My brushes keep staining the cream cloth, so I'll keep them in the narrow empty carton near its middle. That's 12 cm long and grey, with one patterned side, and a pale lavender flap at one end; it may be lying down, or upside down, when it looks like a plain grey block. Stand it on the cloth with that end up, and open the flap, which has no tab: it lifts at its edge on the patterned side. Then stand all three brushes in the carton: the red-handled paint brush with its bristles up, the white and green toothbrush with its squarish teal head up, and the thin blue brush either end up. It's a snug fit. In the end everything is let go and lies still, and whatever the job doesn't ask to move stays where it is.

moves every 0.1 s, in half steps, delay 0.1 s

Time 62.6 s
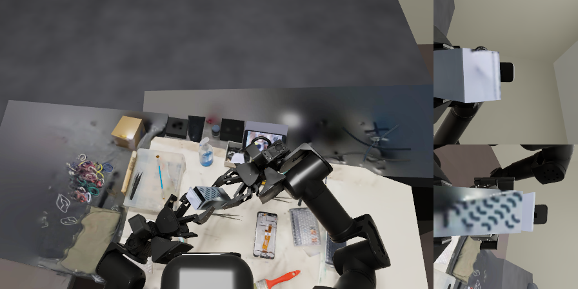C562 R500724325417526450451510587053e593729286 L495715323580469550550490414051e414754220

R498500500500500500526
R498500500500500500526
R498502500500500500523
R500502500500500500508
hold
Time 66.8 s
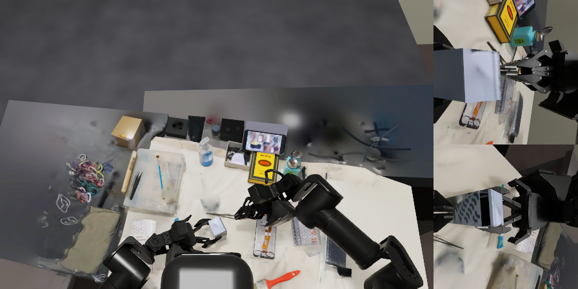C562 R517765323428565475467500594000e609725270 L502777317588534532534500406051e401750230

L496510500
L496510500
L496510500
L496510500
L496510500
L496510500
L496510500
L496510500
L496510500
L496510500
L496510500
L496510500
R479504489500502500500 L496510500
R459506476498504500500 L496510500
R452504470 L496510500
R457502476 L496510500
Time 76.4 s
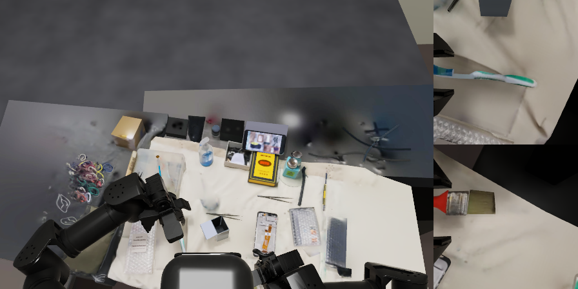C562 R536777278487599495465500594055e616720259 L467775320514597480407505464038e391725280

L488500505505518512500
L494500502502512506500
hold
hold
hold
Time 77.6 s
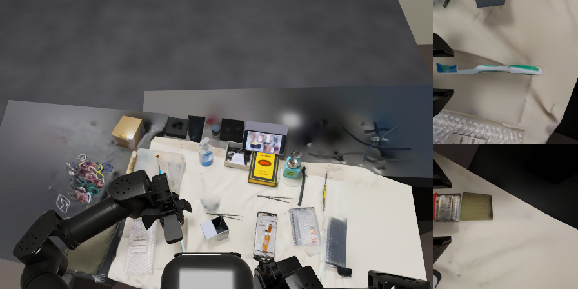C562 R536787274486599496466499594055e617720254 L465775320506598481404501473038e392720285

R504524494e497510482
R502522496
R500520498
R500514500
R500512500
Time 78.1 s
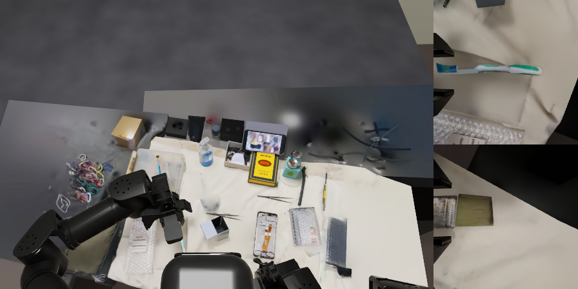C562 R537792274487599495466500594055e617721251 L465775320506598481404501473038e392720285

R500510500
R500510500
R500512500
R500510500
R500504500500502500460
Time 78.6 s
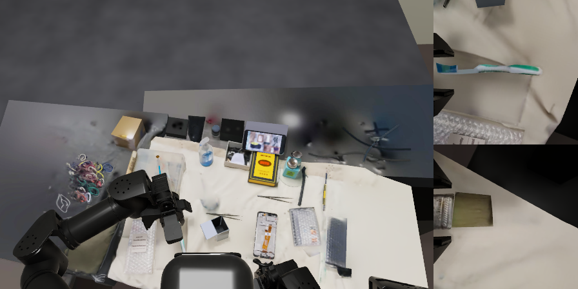C562 R537794274487599495466500594055e617722251 L465775320506598481404501473038e392720285

R500502500500500500460
R500502498500500500460
R502502498500500500463
R502502498500500500463
R502502498500500500463
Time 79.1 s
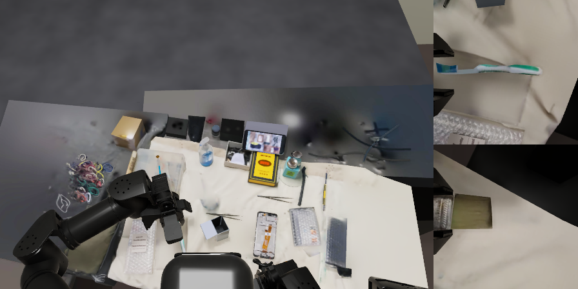C562 R537794274486599496466499594039e617722251 L465775320506598481404501473038e392720285

hold
R502504498
R502504498
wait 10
R500474508
R501446516
R476416535497502512490
R456404546491502524490
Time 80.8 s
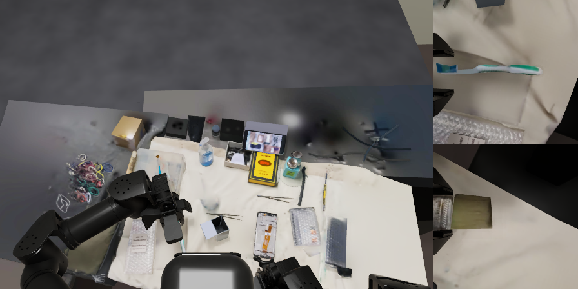C562 R535786274484598491466503594039e617720252 L465775320506598481404501473038e392720285

R447402559494502534490
R447408561494502536490
R461418556492504536490e501504480
R469426556492504536490e497514472
R479432551488504537490
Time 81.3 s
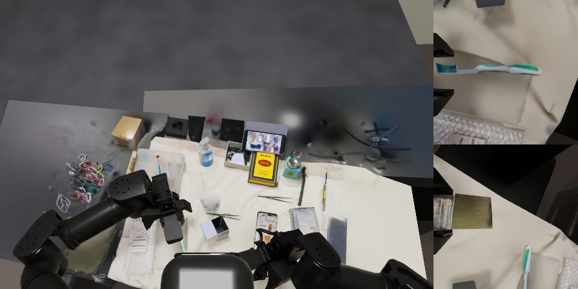C562 R523766284457588481465503594039e617719254 L465775320506598481404501473038e392720285

R481434549486504537490
R485436549486504537490
R484438547486504537490
R486440547486504537490
R488438547486504537490
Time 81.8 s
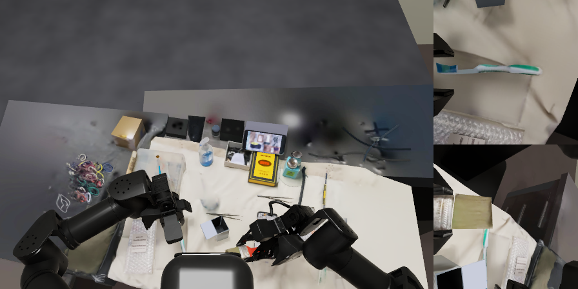C562 R518748295429563469465505593039e612728251 L465775320506598481404501473038e392720285

R488438547488504537490
R486438547488502539490
R484440545486502539490
R482442547486502537490
R482446545486500537490
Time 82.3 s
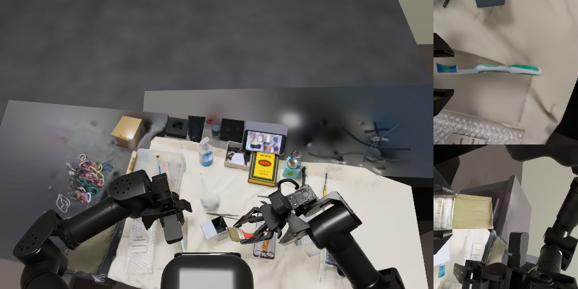C562 R514734305412532464464506593039e603738254 L465775320506598481404501473038e392720285

R480450543486500539490
R476458541486500539490e457526526
R472462542484500539490e457524526
R474476535488500531490
R475488527491500522490
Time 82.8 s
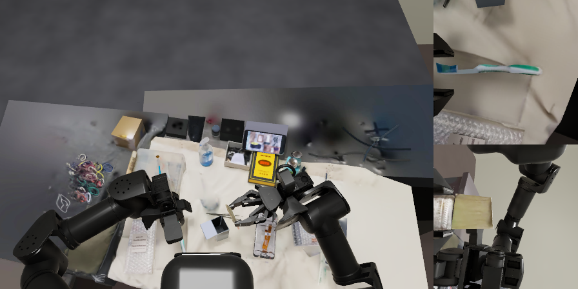C562 R509724314408501462462506592039e593744259 L465775320506598481404501473038e392720285

R481492519493498518490
R485492515495498514490
R489492511497500510490
R490492509496500508490
R492494508496498508490e499498510
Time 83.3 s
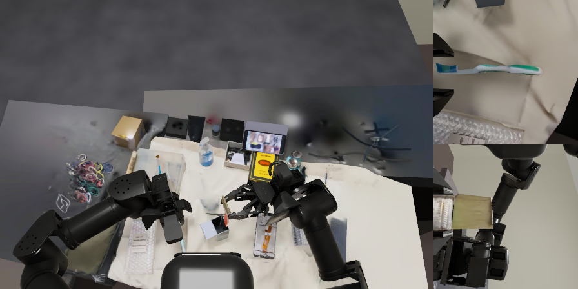C562 R506723318409486462461506592039e586748261 L465775320506598481404501473038e392720285

R490496509496498508490e501496510
R493498510498500506490
R492496508498500508490
R494496506498500506490
R496498502
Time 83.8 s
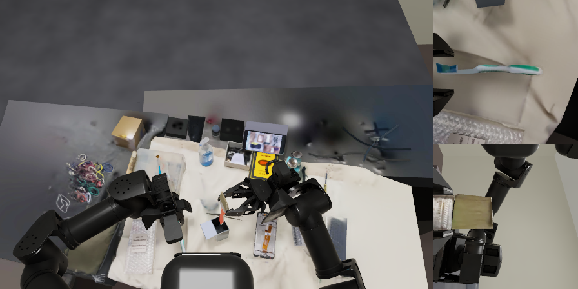C562 R504722320410479462460505592039e584748263 L465775320506598481404501473038e392720285

hold
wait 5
R494514504500500498490 L502522504
R488530507500498496490 L502544506500498500500
R492540504 L500566506
R498540502 L500574506500496502500e508502508
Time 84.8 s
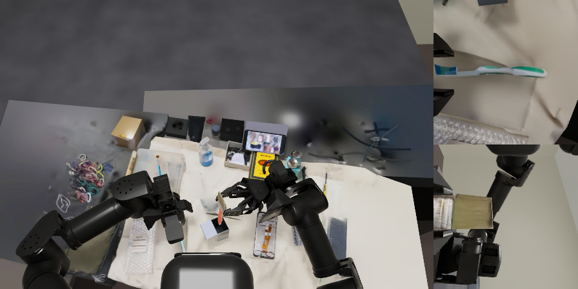C562 R502726321410480461459505591039e583749263 L466782322506598482404501472038e393721285

R500526500 L500550502e505492510
R500528496e510498495 L496536500
R502536496e512496493 L498536502
R504550496 L498536498
R502554494 L500528498
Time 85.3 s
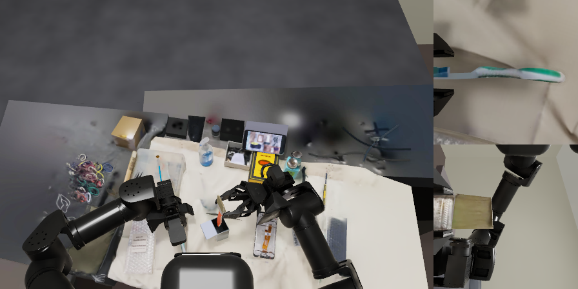C562 R502733321410480461459505591039e583749263 L466792322506598482404500471038e394722286

R502560492 L500514500500500500462
R502568492 L500506498500500500462
R502544494 L494508496498500502473e496490504
R500540496e510496499 L492508494498500502485e496488504
R502540496e510494503 L492508496498498502485
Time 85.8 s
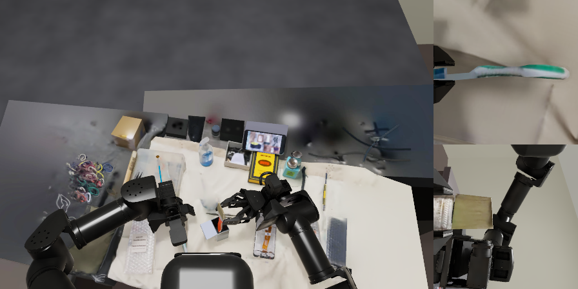C562 R503745319410480461459505591039e581751261 L467794323507598482404501471016e395722286

R504546494 L494508496498498502485
R502536496 L494508494
R502530498 L494508494
R500524496e508496506 L494508496
R502516498e514492507 L494508496
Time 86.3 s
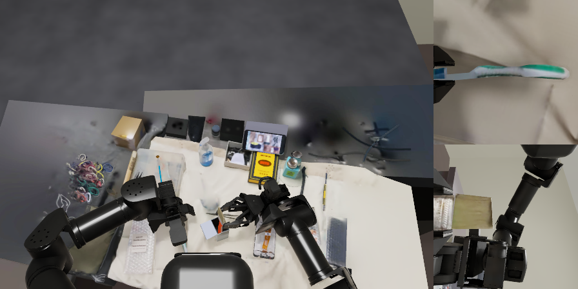C562 R503754319410479461460505591039e581750261 L467794323507598482404501471016e395721287

R502516498 L494508494
R502514498 L494508494
R502512498 L494508496
R502512498 L494508496e496490502
R500514498e510492507 L494508494e496490504
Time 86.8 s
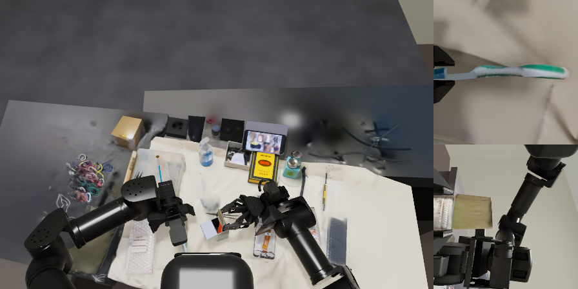C562 R503757318410480461459506591039e582750262 L467794323507598482404501471016e395721287

R500514498e515490509 L492508494
R502510498 L494508496
R502504500 L494508496
L494508494
L494508494
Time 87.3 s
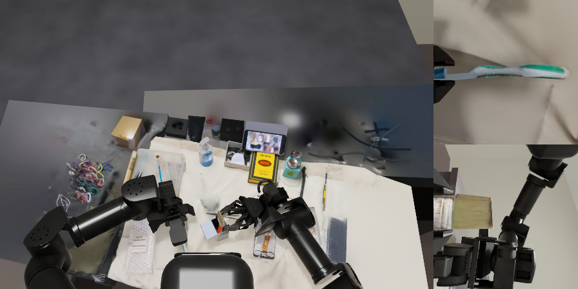C562 R503758318410480461459506591039e583749263 L467794323507598482404501471016e394719287

L494508496
L494508496
L494508494
L494508494
L494508496
L494508496
L494508494
L494508494
L494508496
R500500500500500500514 L494482496
R500500500500500500514 L494454494
R500500500500500500512 L502432498510506495490
R500500500500500500505 L510424499520510491490
Re512492507 L510434497520510491490
R525500511e519486513 L514436495523514489490
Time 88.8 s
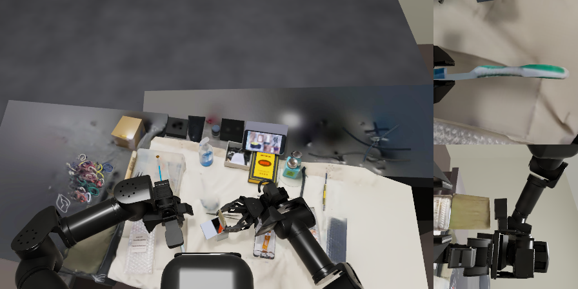C562 R503758318410480461460506591051e584748264 L467781321508599488403505475016e390715286

R549504517 L514434493529518488490
R562498529 L516436491529518488490
R566494535502504498500 L518442491527518487490
R552492529 L512456493520514491490
R548474542509508487500e545462520 L512452493522514491490
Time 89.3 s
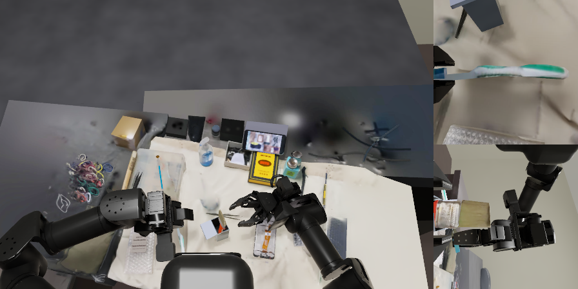C562 R515758323410481461460506591051e588744267 L470767319517598508402518492016e383710281

R549454554517512477500e563446523 L516440493527516487490
R547448552519510477500 L516432491531520486490
R530456540515506483500 L516432491533520486490
R513478521508502492500 L515432489533520486490
R504488508 L515432489531520486490
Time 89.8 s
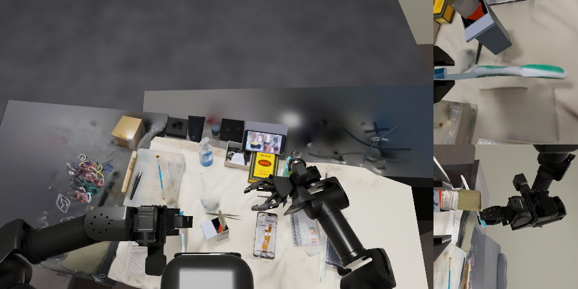C562 R525749334405499467467500595051e598736271 L474751317532590530405529515016e376704274

L515432489531520486490
L515432489531520488490
Re510488505 L517434489531520488490
Re510486507 L519434489531520486490
L519434489531520486490
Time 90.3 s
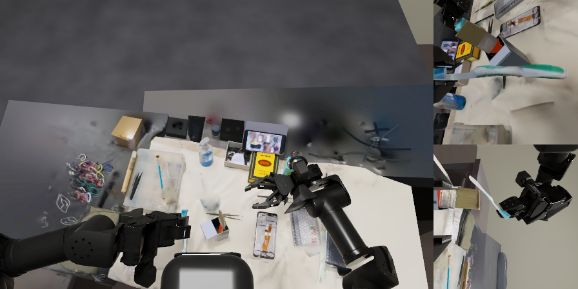C562 R525749334406500467467501594051e599734272 L478735315549574545414532540016e371698267

L519434489531520488490
L525434489531520488490
L529434486531520488490
L539442486529522488490
L543448488530522490490
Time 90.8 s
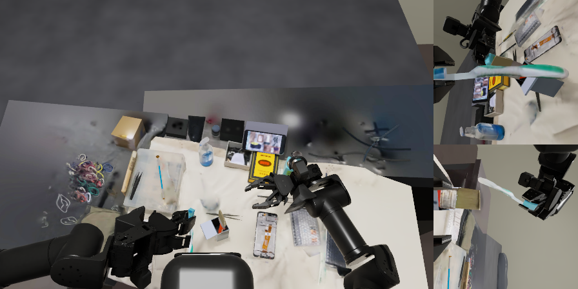C562 R525749334406499467467501594051e599733272 L485720312564557552426528561016e368693262

Re508488506 L530468492518514495490
Re508488508 L524484499518516495490e504518504
L528490507524522493490e502522496
L523506513526524491490
L515518517526522491490
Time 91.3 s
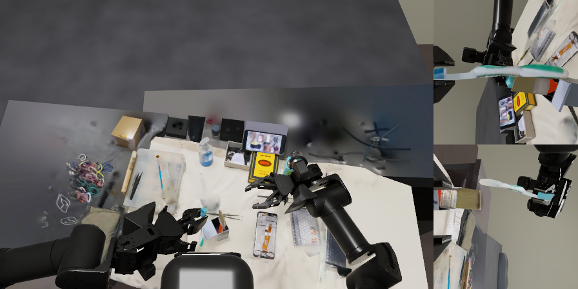C562 R525749334406500467467500594051e600732273 L494714312578539549442515580016e369696262

L505520512512512495490
L502520508508510498490
L503516510512512495490
L501520512510510495490
Re506490506 L500516508508508498490
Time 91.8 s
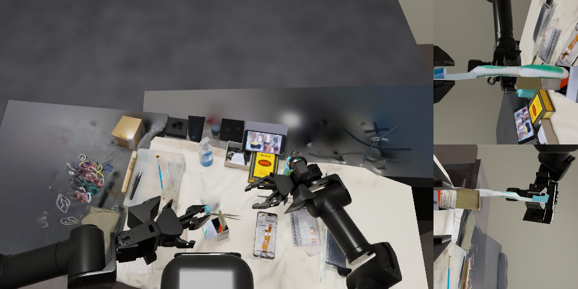C562 R525749334406499467467501594051e601732273 L495718315585530544452508587016e368699259

Re506488506 L502510506506506498490
L502508506506504498490
L502510506506506498490
L502510506506506498490
L502510506506506496490
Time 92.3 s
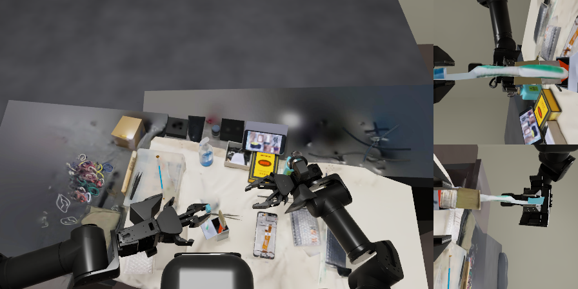C562 R525749334406500467467501594051e601731274 L495720317588526541457502590016e368701258

L502506502504504498490
L500504500
hold
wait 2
L516504507
L533510516500498498490
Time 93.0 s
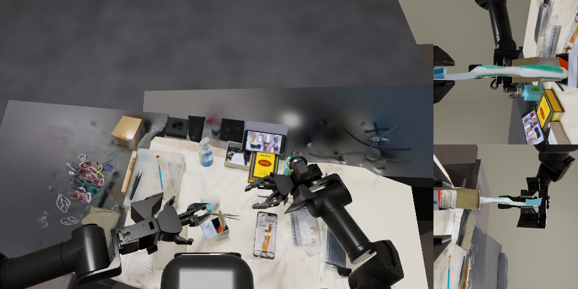C562 R525749334406499467467501594051e601731274 L496721317588524540459501591016e369702259

L539516518
L535524516500500498490
L519534511
L504544504
L498546498
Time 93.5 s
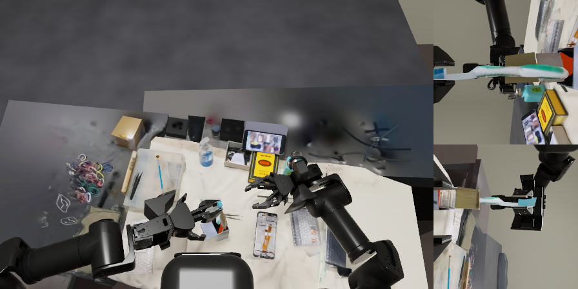C562 R525749334406499467467501594052e601730274 L503727321588523541458500591016e374711265

L498544496
L498546496
L498550496
L498560496
L496568496
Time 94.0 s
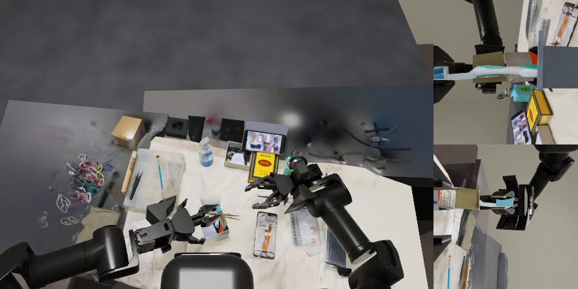C562 R525749334406499467467501594052e601730274 L503739320589522541458500591016e375715263

L496568496
L496558496
L496544496
L496536496
L498530498
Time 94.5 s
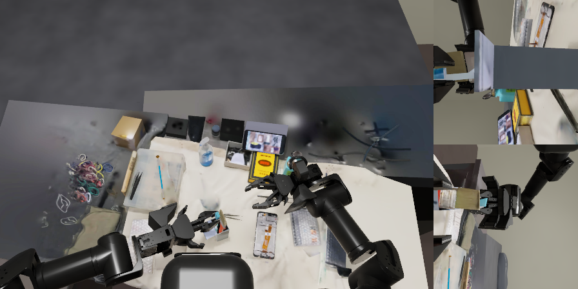C562 R525749334406499467467501594052e601730274 L502750320589523541458501591016e376719261

L500526498
L500518498
L500514498
L498512498
L498514498
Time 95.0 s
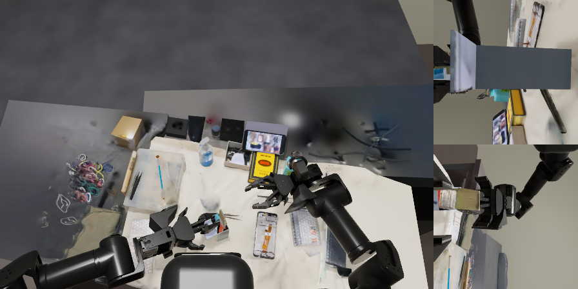C562 R525749334406499467467501594052e601730274 L502755320589523541458501591016e377721260

L498516498e503512490
L500516498e503512490
L498516498
L496516498
L496516498
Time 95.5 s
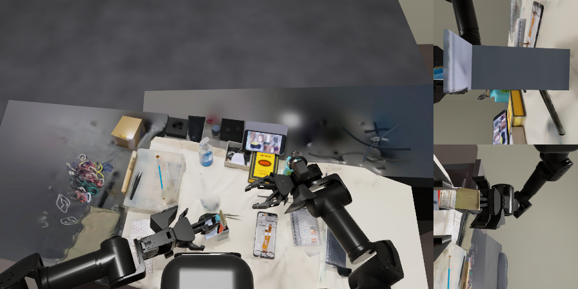C562 R525749334406499467467501594052e601730274 L502756320589521541458501591016e377722259

L496516498
L496516498
L494516498
L494516498
L496516498
L496516498
L494516498
L494516498
L494516498
L494516498
L496514498
L496510498498498502514
L498504500498498502514
L498504498498500502511
L502494500
L479482489
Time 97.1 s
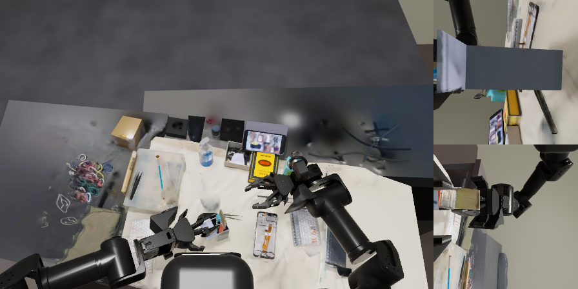C562 R525749334406499467467501594052e601730274 L502758320588523541458502591028e377721258

L455472480
L439466479498498502500
L437466483494496502500
L455470490
L469486520486492507500
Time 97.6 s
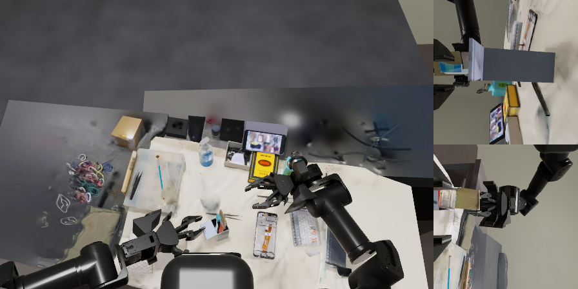C562 R525749334406499467467501594052e601730274 L488752316587526542456503590028e370710253

L470498546475486515500
L469496564475486517500
L473496565477486517500
L473498567475484517500
L472494570475482517500
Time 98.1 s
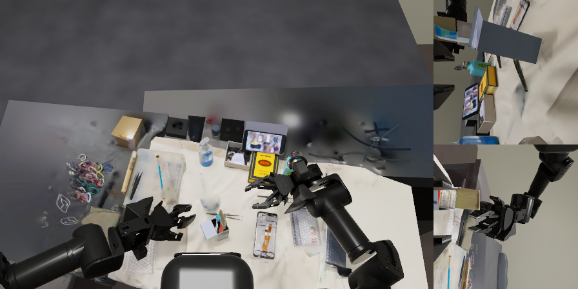C562 R525749334406499467467501594052e601730274 L481756326577548542444517581028e370706257

L468492572475482517500
L466492572475482517500
L462488574475482517500
L460486572475480515500
L475486549488488509500e520502535
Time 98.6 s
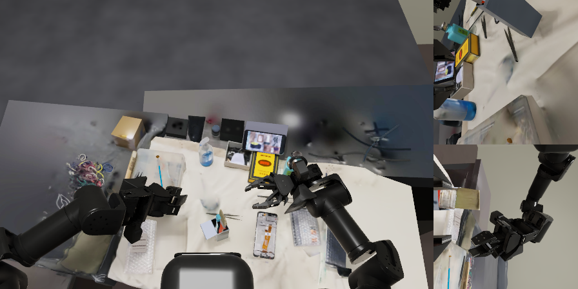C562 R525749334406499467467501594052e601730274 L472757342561570537429527565028e375707271

L472486546488488509500
L463490552479482513500
L473484550486486509500
L470486546486486509500
L460492548479482515500
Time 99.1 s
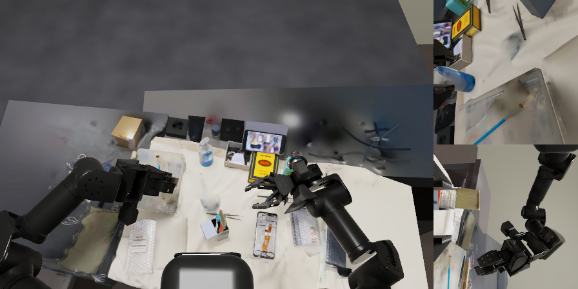C562 R525749334406499467467501594052e601730274 L464755353548582531419528551028e383704283

L470488544487486511500
L472492544484482509500
L464500546479478513500
L463500556479472517500
L463506552479470517500
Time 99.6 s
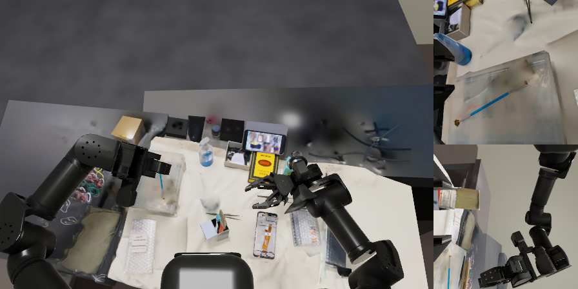C562 R525749334406499467467501594052e601730274 L455754365532592523408524531028e392699294

L470514546481470517500
L470518542483468517500
L476520537483468517500
L478522531485470517500
L487514521493480510500
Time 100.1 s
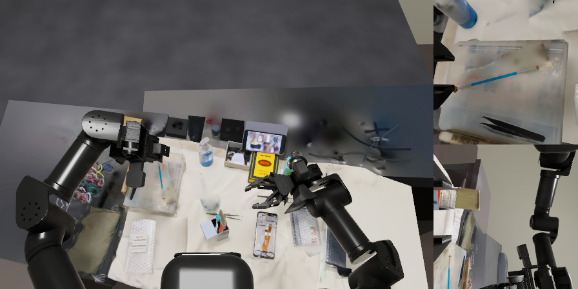C562 R525749334406499467467501594052e601730274 L449758373514598515401514505028e402696302

L489512517494482508500
L491510518492482508500
L495510516494486508500
L493508514496488506500
L495506510496490504500
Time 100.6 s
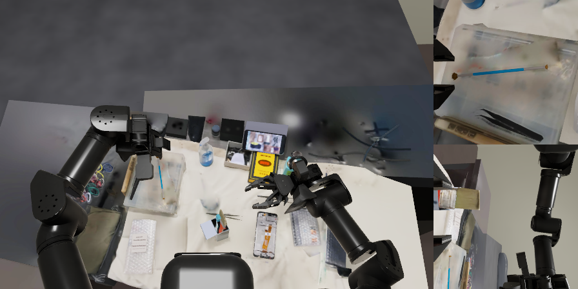C562 R525749334406499467467501594052e601730274 L446762377504599510401505489028e410695306

L497504510496490504500
L495504510496490504500
L495506510496490504500
L495504510496490504500
L498500506498494502500
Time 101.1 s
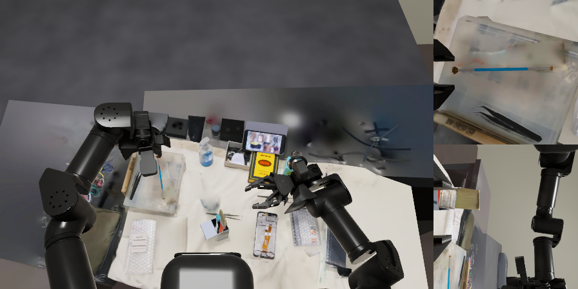C562 R525749334406499467467501594052e601730274 L445763379500600506402501482028e414695308

L500498504
hold
hold
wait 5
L504520504
L506542508502500500500
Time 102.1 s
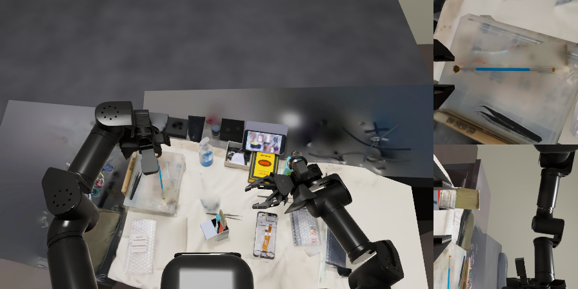C562 R525749334406499467467501594052e601730274 L446764380500600506402501480028e417696309

L504556506
L500552504500498502500
L500544502
L498532500
L498526498
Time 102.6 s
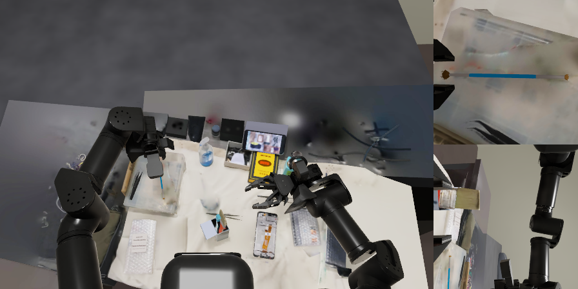C562 R525749334406499467467501594052e601730274 L447775382499600507402501480028e423698310

L498524498
L498522498
L496518498
L496514498
L498514496
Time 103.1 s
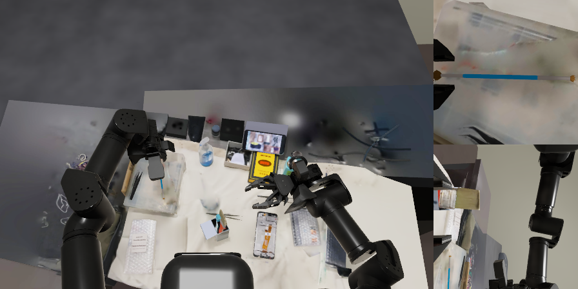C562 R525749334406499467467501594052e601730274 L447779382499600507402501480028e426700310

L498516496
L498516498
L498512498
L498506496500500500478e494502498
L498504496500500500478e490502499
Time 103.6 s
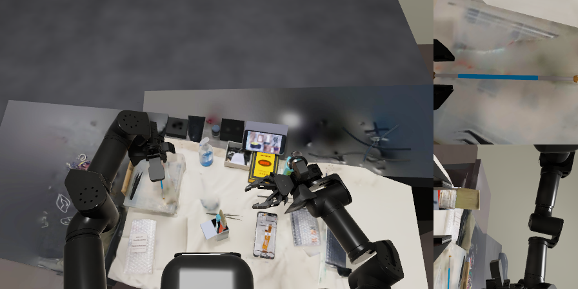C562 R525749334406499467467501594052e601730274 L447781382499600508402501480021e427700310

L498504496500500502486
L502504498
L500504498
hold
hold
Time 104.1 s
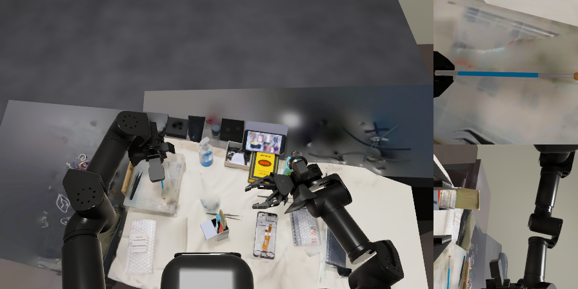C562 R525749334406499467467501594052e601730274 L447781382499600508402500480006e426700310

L500502498498500500495
L500502498498500500495
L500504498e494502498
L500502498e490504499
Le492504498
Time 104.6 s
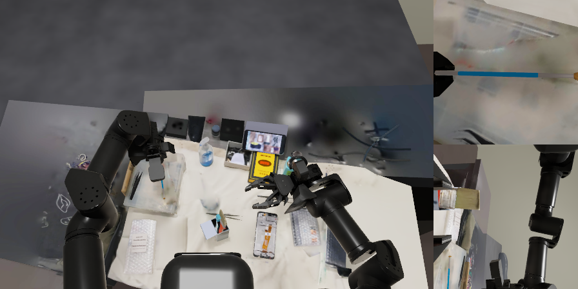C562 R525749334406499467467501594052e601730274 L447781382499600507402500480005e427700310

Le492504498
Le492504498
Le492504498
Le490504499
Le490504499
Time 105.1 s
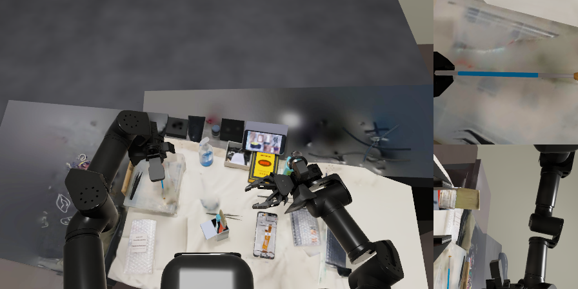C562 R525749334406499467467501594052e601730274 L447781382499600507402500480005e426700310

Le490504499
Le490504499
Le490504499
Le490504499
Le490504499
Le490504499
Le490504499
Le490504499
L500474498e470496496
L500446496e452486493
L512428497514508495496e401490475
L516448499518510493496
L525446487522516491496
L533446482530518490496
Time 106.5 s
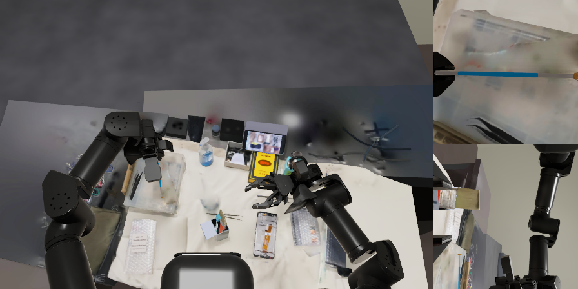C562 R525749334406499467467501594052e601730274 L447771380501599514401503484005e411699306

L533446480534522490496
L539456474534524490496
L535456476534522490496
L533454472533522488496
L534452470533522488496
